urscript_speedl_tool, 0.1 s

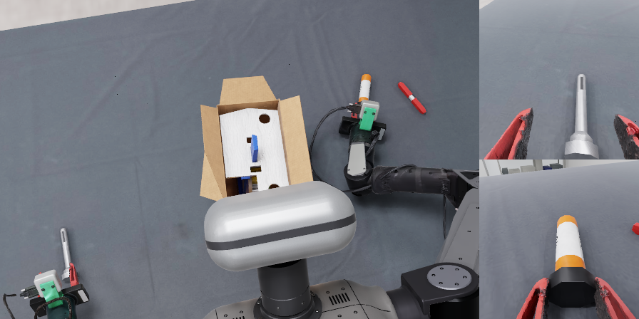R 314 1268 639, 18 29 94, 98 0 -19, 33. L -395 1206 211, -32 42 85, 94 3 34, 58. Camera 1287, 0 93 37, 100 0 0

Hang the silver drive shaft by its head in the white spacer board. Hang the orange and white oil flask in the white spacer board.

speedl(in_tool([0.000, 0.000, 0.000, 0.00, 0.00, 0.00]), a=5) # right
rq_move(253) # right
speedl(in_tool([-0.039, 0.002, 0.012, 0.03, -0.01, -0.01]), a=5) # left
rq_move(103) # left
